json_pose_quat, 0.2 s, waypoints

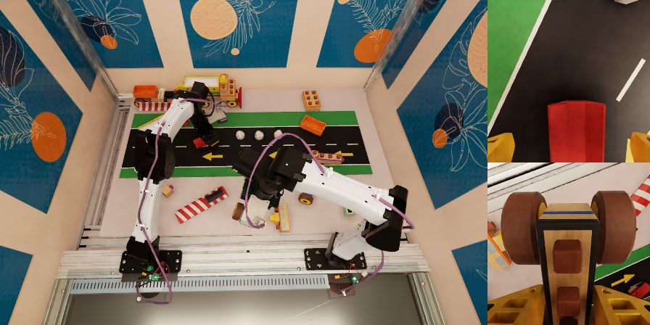R 130 -33 213, 8 25 -96, 29 92 26, 31. L 487 132 53, 13 -23 -97, -87 -49 -1, 78. Camera -166 -1 943, 50 -1 -87, -1 -100 0
{"right": {"position": [0.130, -0.033, 0.213], "rotation": [0.020, 0.152, 0.979, 0.131], "gripper": 0.031}, "left": {"position": [0.487, 0.132, 0.053], "rotation": [0.064, 0.854, -0.503, 0.115], "gripper": 0.078}}

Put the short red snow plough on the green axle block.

{"right": {"rotation": [0.020, 0.153, 0.979, 0.130], "gripper": 0.000}, "left": {"position": [0.486, 0.129, 0.041], "rotation": [0.066, 0.854, -0.504, 0.110], "gripper": 0.077}}
